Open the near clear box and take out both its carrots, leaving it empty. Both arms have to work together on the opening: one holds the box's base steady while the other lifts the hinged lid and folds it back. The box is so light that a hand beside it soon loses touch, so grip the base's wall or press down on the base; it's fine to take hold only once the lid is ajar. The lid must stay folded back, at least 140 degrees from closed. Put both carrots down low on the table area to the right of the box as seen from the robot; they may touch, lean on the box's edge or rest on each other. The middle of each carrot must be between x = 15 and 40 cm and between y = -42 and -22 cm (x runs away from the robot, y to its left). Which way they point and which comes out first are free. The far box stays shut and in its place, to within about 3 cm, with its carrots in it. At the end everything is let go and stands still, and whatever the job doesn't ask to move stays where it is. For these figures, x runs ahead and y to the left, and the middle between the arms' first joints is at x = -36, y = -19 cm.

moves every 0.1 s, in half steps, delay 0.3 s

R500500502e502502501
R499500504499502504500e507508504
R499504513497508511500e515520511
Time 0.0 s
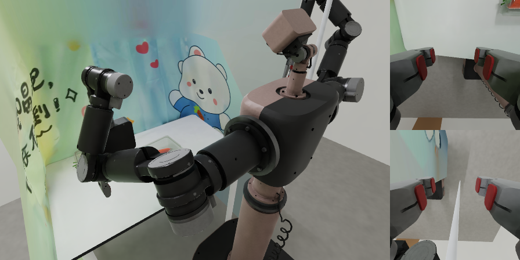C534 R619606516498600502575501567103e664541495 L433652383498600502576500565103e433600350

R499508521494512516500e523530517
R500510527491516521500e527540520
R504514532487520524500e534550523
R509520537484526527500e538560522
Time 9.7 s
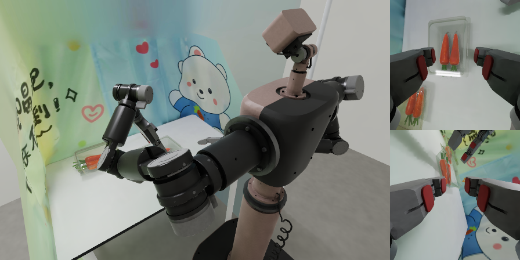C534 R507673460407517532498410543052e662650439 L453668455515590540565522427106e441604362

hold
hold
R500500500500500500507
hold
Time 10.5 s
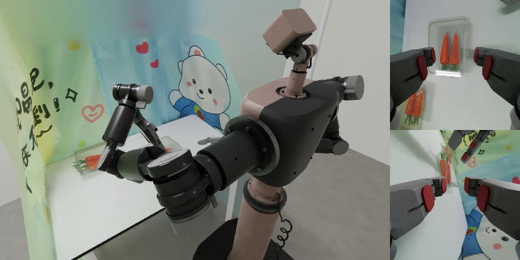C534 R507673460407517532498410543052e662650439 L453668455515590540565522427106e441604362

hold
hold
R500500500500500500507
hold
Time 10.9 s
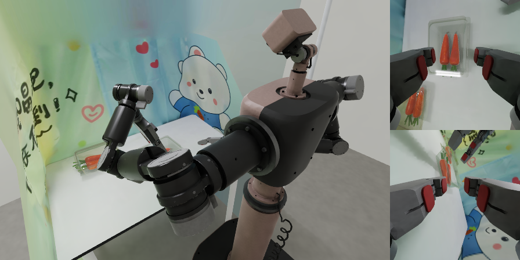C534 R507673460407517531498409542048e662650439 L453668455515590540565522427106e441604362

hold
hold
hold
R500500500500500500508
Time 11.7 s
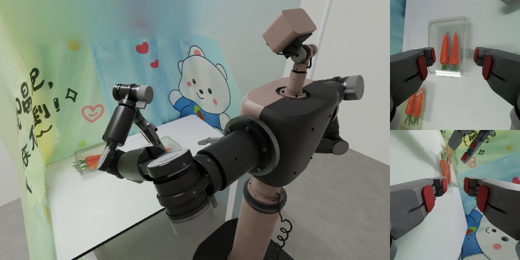C534 R507673460407517531498409542049e662650439 L453668455515590540565522427106e441604362

R500500500500500500505
hold
hold
R500500500500500500508
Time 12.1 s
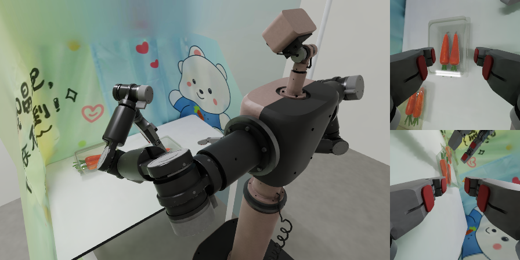C534 R507673460407517531498409542051e662650439 L453668455515590540565522427106e441604362

hold
hold
R500500500500500500507
hold
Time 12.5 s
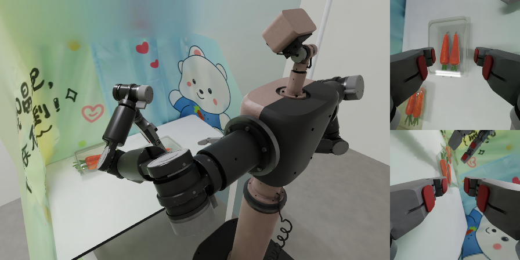C534 R507673460407517531498409542047e662650439 L453668455515590540565522427106e441604362

hold
hold
hold
R500500500500500500507
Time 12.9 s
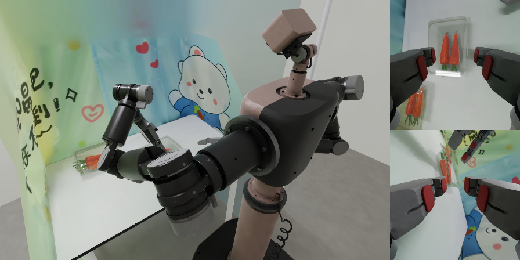C534 R507673460407517531498409542052e662650439 L453668455515590540565522427106e441604362

hold
hold
R500500500500500500509
hold
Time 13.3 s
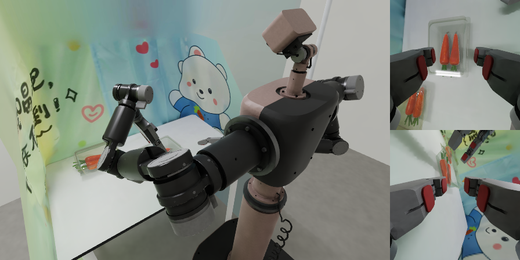C534 R507673460407517532498409542047e662650439 L453668455515590540565522427106e441604362

hold
hold
hold
R500500502500500500506
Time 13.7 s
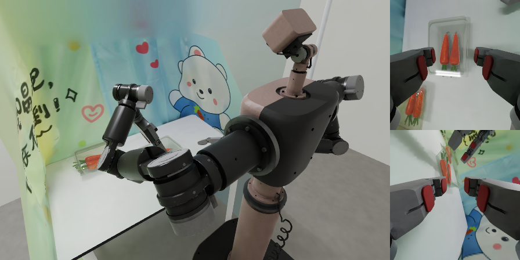C534 R507673460407517532498409542053e662650439 L453668455515590540565522427106e441604362

hold
hold
R500500500500500500508
hold
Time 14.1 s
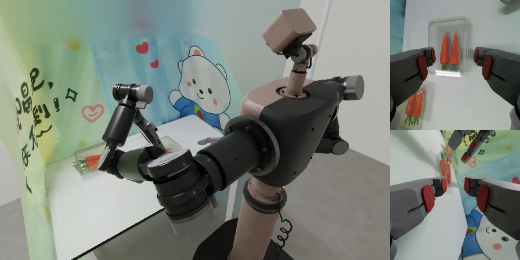C534 R507673460407517531498410543045e662650439 L453668455515590540565522427106e441604362

hold
hold
hold
R500500500500500500506
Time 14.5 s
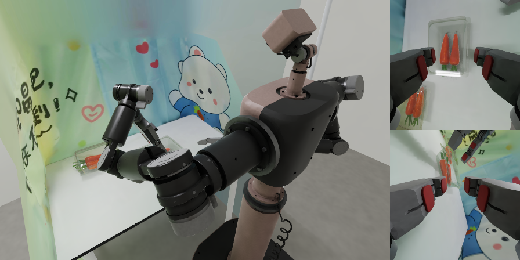C534 R507673460407517531498410543052e662650439 L453668455515590540565522427106e441604362

hold
hold
R500500500500500500508
hold
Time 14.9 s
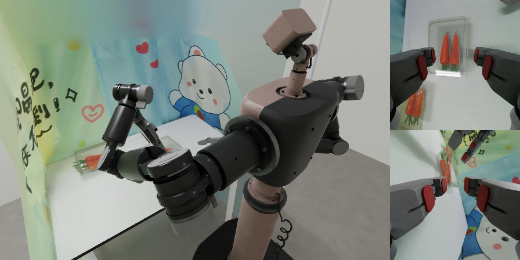C534 R507673460407517531498410543047e662650439 L453668455515590540565522427106e441604362

hold
R500500500500500500506
hold
hold
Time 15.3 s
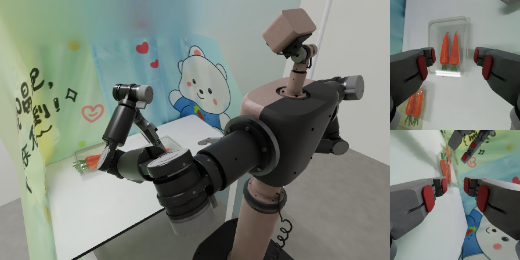C534 R507673460407517531498410543050e662650439 L453668455515590540565522427106e441604362

hold
hold
R500500500500500500507
hold
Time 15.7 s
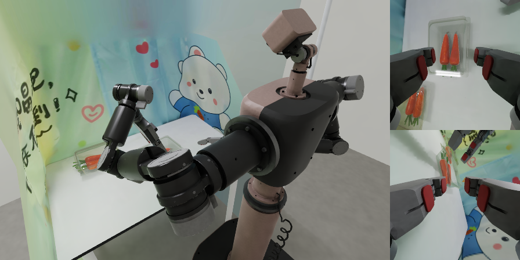C534 R507673460407517531498410543044e662650439 L453668455515590540565522427106e441604362

hold
R500500500500500500507
hold
hold
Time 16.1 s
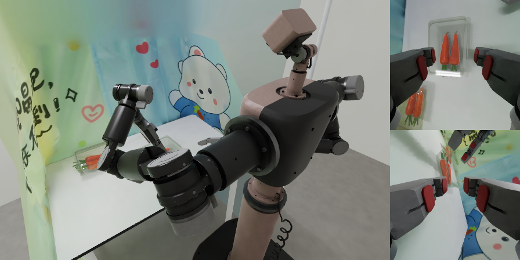C534 R507673460407517531498410543050e662650439 L453668455515590540565522427106e441604362

hold
hold
R500500500500500500507
hold
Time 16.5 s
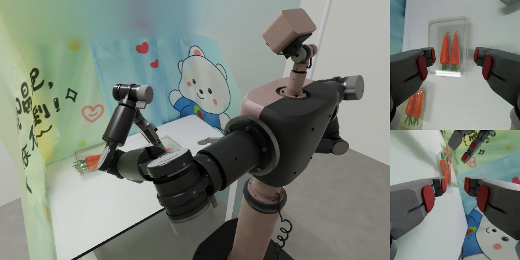C534 R507673460407517531498410543045e662650439 L453668455515590540565522427106e441604362

hold
R500500500500500500507
hold
hold
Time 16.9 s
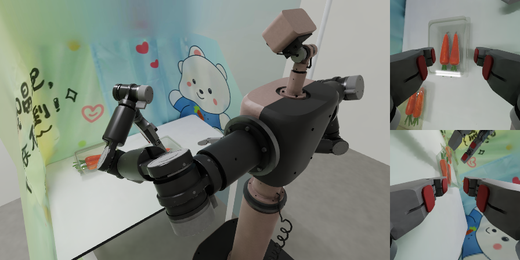C534 R507673460407517531498410543050e662650439 L453668455515590540565522427106e441604362

hold
hold
R500500500500500500507
hold
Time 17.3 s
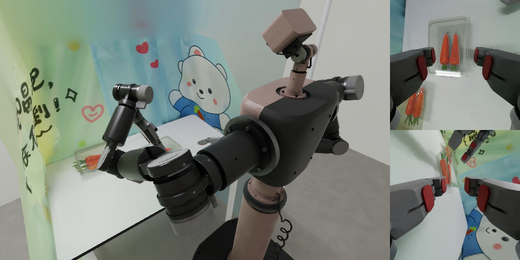C534 R507673460407517531498410543045e662650439 L453668455515590540565522427106e441604362

hold
R500500500500500500507
hold
hold
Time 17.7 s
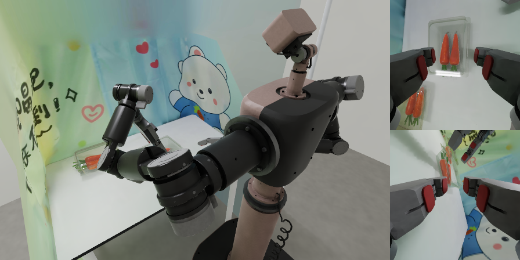C534 R507673460407517531498410543053e662650439 L453668455515590540565522427106e441604362

hold
hold
R500500500500500500507
hold
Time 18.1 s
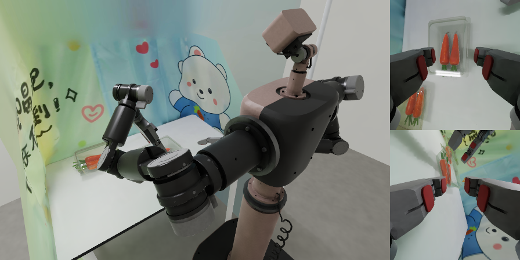C534 R507673460407517531498410543048e662650439 L453668455515590540565522427106e441604362

hold
R500500500500500500508
hold
hold
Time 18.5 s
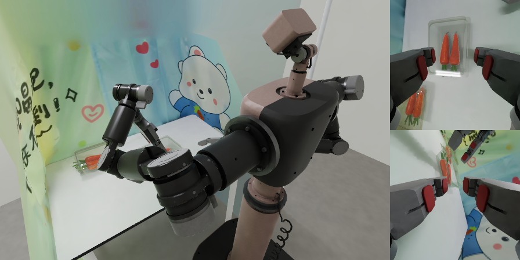C534 R507673460407517531498410543049e662650439 L453668455515590540565522427106e441604362

R500500500500500500507
hold
hold
hold
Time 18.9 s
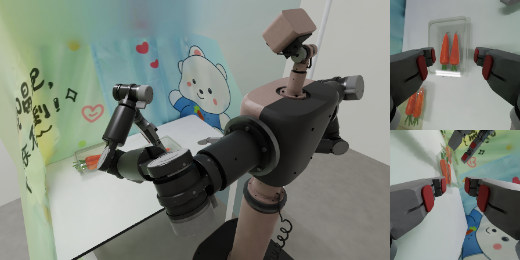C534 R507673460407517531498410543046e662650439 L453668455515590540565522427106e441604362

hold
R500500500500500500506
hold
hold
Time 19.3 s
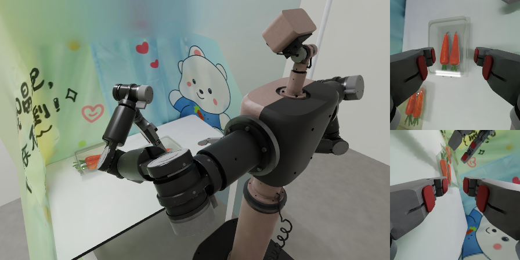C534 R507673460407517531498410543049e662650439 L453668455515590540565522427106e441604362

R500500500500500500509
hold
hold
hold
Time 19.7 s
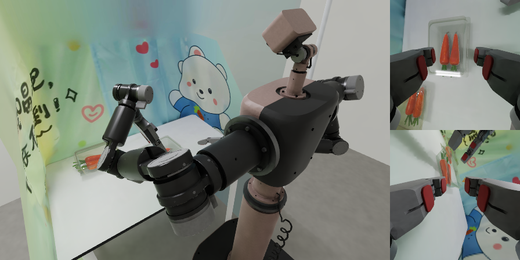C534 R507673460407517531498410543048e662650439 L453668455515590540565522427106e441604362

hold
R500500500500500500505
hold
hold
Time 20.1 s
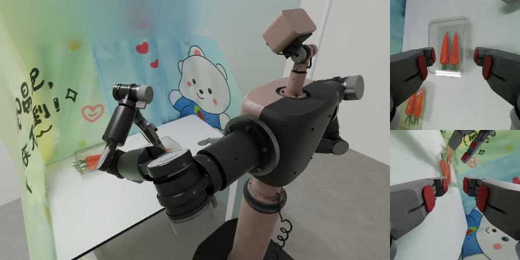C534 R507673460407517531498410543053e662650439 L453668455515590540565522427106e441604362

R500500500500500500509
hold
hold
R500500500500500500505
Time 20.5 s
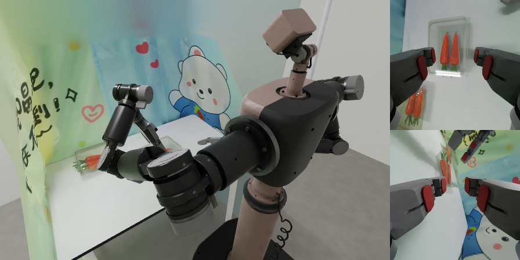C534 R507673460407517531498410543050e662650439 L453668455515590540565522427106e441604362

hold
R500500500500500500505
hold
hold
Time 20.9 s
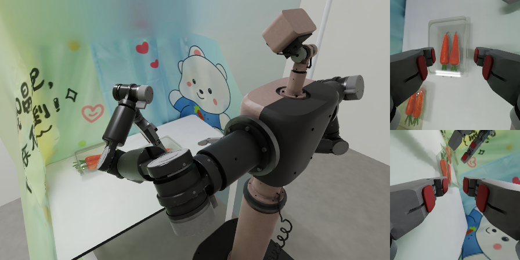C534 R507673460407517531498410543053e662650439 L453668455515590540565522427106e441604362

R500500500500500500509
hold
hold
hold
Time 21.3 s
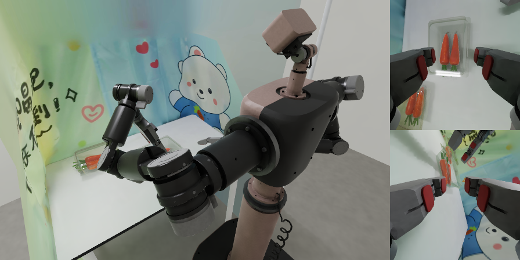C534 R507673460407517531498410543050e662650439 L453668455515590540565522427106e441604362

hold
R500500500500500500505
hold
hold
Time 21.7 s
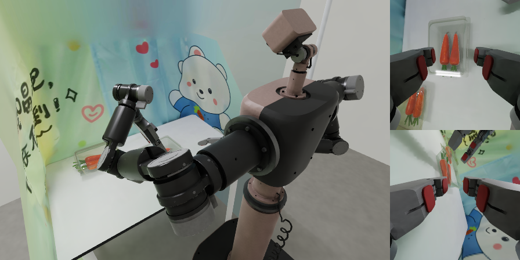C534 R507673460407517531498410543053e662650439 L453668455515590540565522427106e441604362

R500500500500500500508
hold
hold
R500500500500500500507
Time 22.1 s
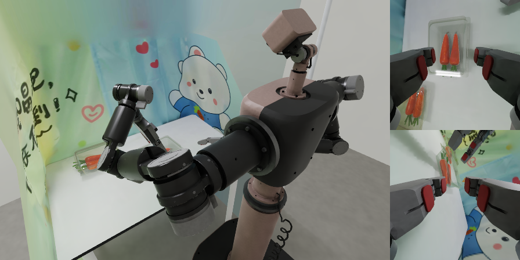C534 R507673460407517531498410543050e662650439 L453668455515590540565522427106e441604362

hold
hold
hold
hold
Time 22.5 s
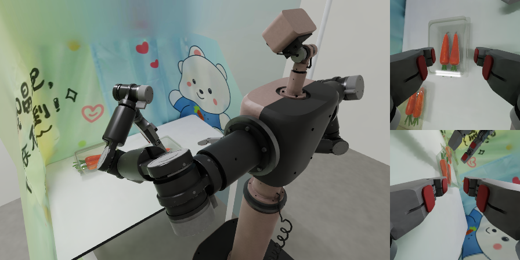C534 R507673460407517531498410543051e662650439 L453668455515590540565522427106e441604362

R500500500500500500507
hold
hold
R500500500500500500507
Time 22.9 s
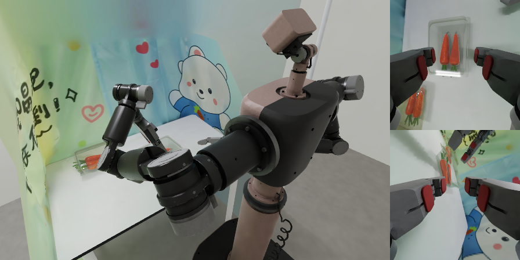C534 R507673460407517531498410543051e662650439 L453668455515590540565522427106e441604362

hold
hold
hold
hold
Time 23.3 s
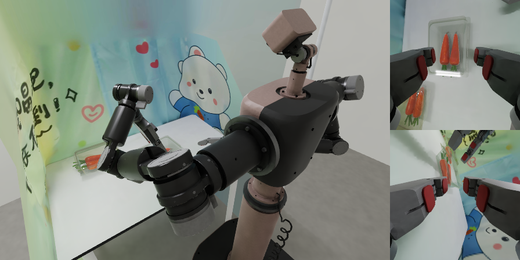C534 R507673460407517531498410543051e662650439 L453668455515590540565522427106e441604362

R500500500500500500507
hold
hold
R500500500500500500507
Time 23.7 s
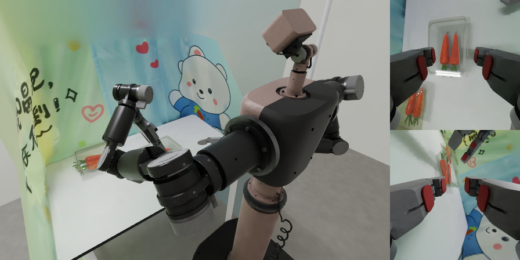C534 R507673460407517531498410543051e662650439 L453668455515590540565522427106e441604362

hold
hold
hold
hold
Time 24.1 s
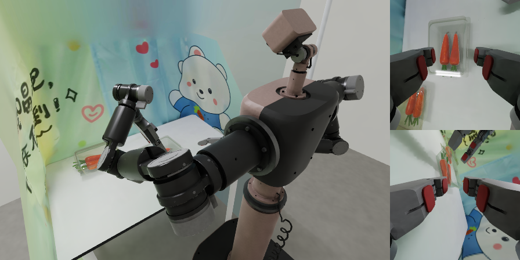C534 R507673460407517531498410543048e662650439 L453668455515590540565522427106e441604362

R500500500500500500508
hold
hold
R500500500500500500505
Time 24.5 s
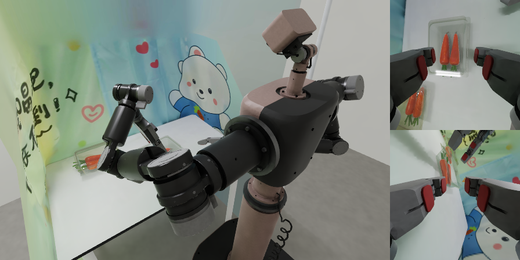C534 R507673460407517531498410543050e662650439 L453668455515590540565522427106e441604362

hold
R500500500500500500506
hold
hold
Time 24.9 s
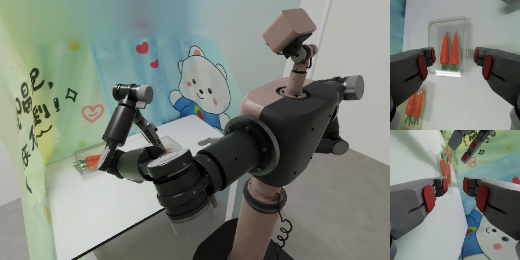C534 R507673460407517531498410543049e662650439 L453668455515590540565522427106e441604362

R500500500500500500507
hold
hold
R500500500500500500507
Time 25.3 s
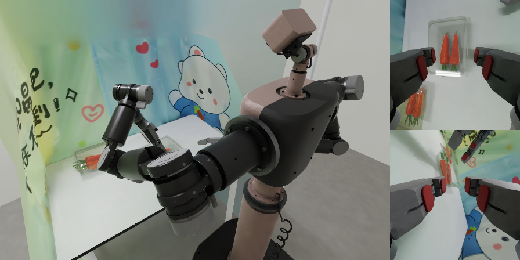C534 R507673460407517531498410543051e662650439 L453668455515590540565522427106e441604362

hold
hold
R500500500500500500505
hold
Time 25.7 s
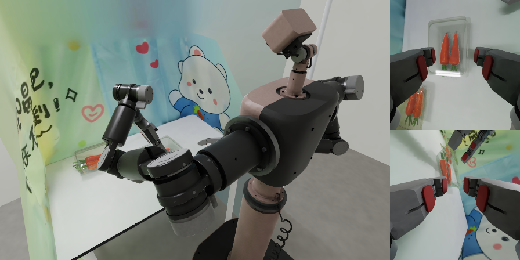C534 R507673460407517531498410543048e662650439 L453668455515590540565522427106e441604362

R500500500500500500506
hold
hold
R500500500500500500508
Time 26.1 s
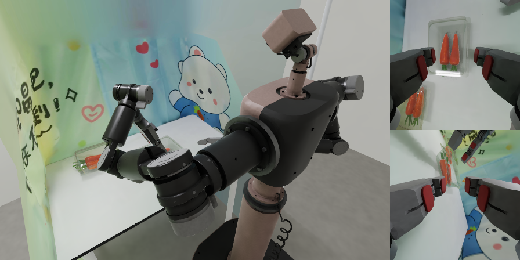C534 R507673460407517531498410543050e662650439 L453668455515590540565522427106e441604362

hold
hold
hold
hold
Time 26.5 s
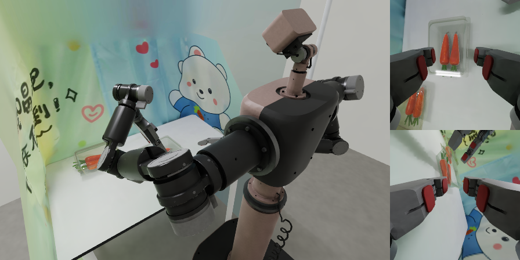C534 R507673460407517531498410543052e662650439 L453668455515590540565522427106e441604362

R500500500500500500508
hold
hold
R500500500500500500507
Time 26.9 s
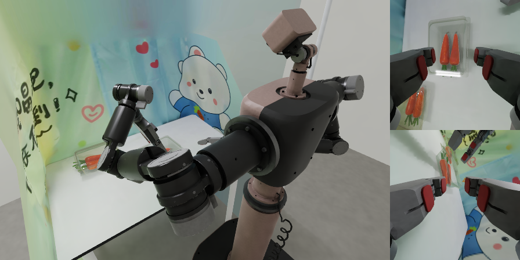C534 R507673460407517531498410543049e662650439 L453668455515590540565522427106e441604362

hold
hold
hold
hold
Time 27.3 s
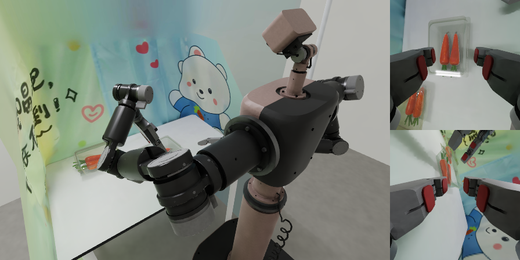C534 R507673460407517531498410543049e662650439 L453668455515590540565522427106e441604362

R500500500500500500507
hold
hold
R500498500500500500508
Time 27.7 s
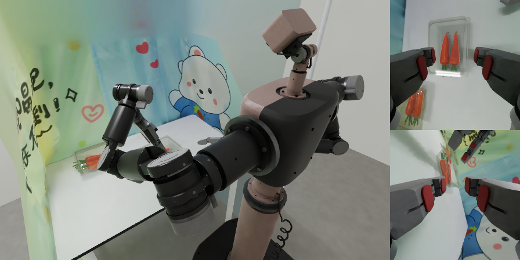C534 R507673460407517531498410543049e662650439 L453668455515590540565522427106e441604362

hold
hold
hold
hold
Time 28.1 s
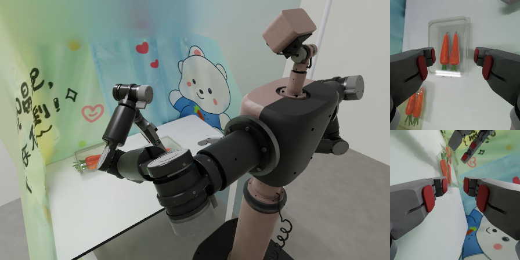C534 R506673460407517531498410543049e662650439 L453668455515590540565522427106e441604362

R500500500500500500506
hold
hold
R500500500500500500508
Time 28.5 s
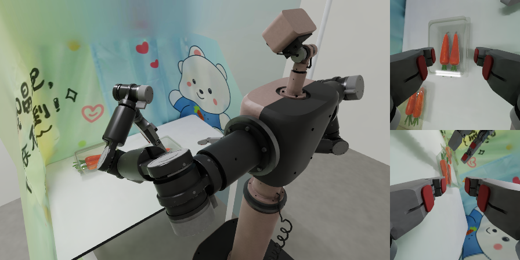C534 R506673460407517531498410543050e662650439 L453668455515590540565522427106e441604362

hold
hold
hold
hold
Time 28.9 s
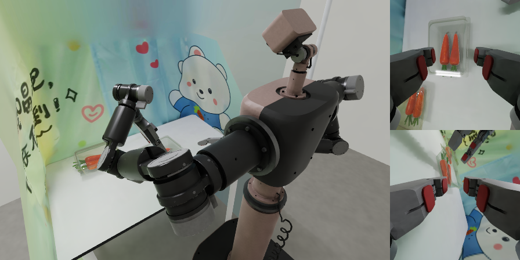C534 R506673460407517531498410543051e662650439 L453668455515590540565522427106e441604362

R500500500500500500507
hold
hold
R500500500500500500508
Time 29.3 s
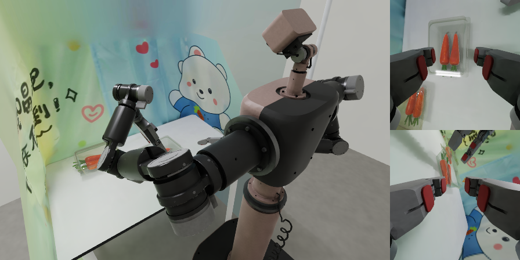C534 R506673460407517531498410543050e662650439 L453668455515590540565522427106e441604362

hold
hold
hold
hold
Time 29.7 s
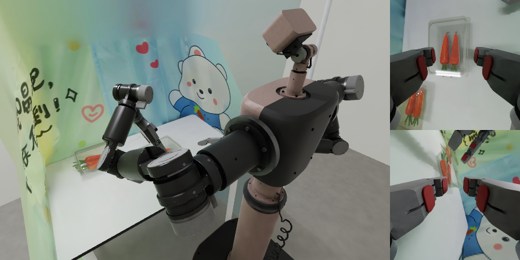C534 R506673460407517531498410543051e662650439 L453668455515590540565522427106e441604362

R500500500500500500506
hold
hold
R500500500500500500508
